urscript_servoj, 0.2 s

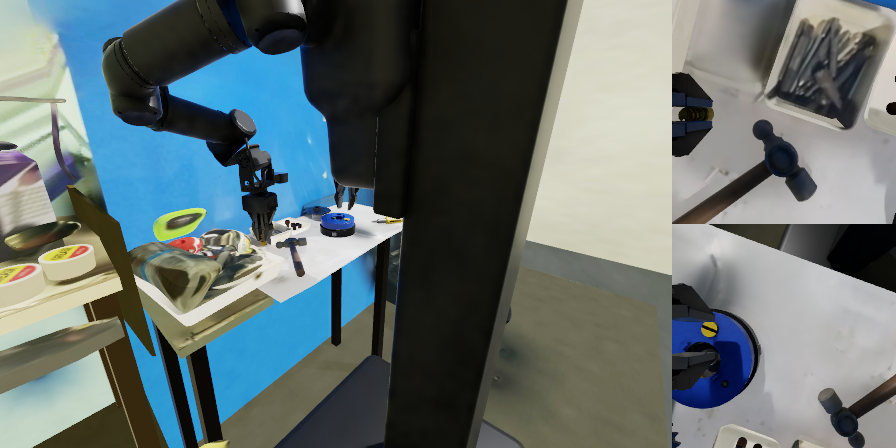R joints 112 -108 -65 -147 9 53 44, 211 -206 104, 2 13 -99, 92 38 7, 27. L joints -72 28 -103 -104 102 70 35, 280 73 63, -1 -1 -100, -94 -35 1, 12. Camera -402 537 393, 62 -70 -35, -75 -66 0
servoj([1.9528, -1.8764, -1.1261, -2.5694, 0.1627, 0.9225, 0.7603]) # right
rq_move(190) # right
servoj([-1.2646, 0.4972, -1.7933, -1.8223, 1.7819, 1.2177, 0.6156]) # left
rq_move(225) # left

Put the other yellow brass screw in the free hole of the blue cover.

servoj([1.9499, -1.8199, -1.1402, -2.5531, 0.1393, 0.8218, 0.7331]) # right
rq_move(188) # right
servoj([-1.2891, 0.5074, -1.7783, -1.8441, 1.8399, 1.2319, 0.6516]) # left
rq_move(255) # left
